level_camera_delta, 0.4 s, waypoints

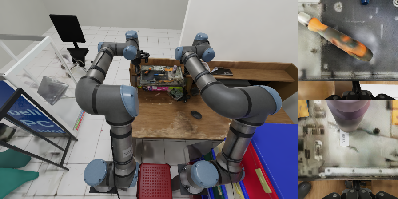R 305 659 778, -10 100 -1, 0 1 100, 0. L -64 659 781, 10 99 0, 1 0 -100, 0. Camera 920, 2 78 62, 100 -3 0

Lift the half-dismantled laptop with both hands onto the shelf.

R496505529500499501500 L504505528500500499499
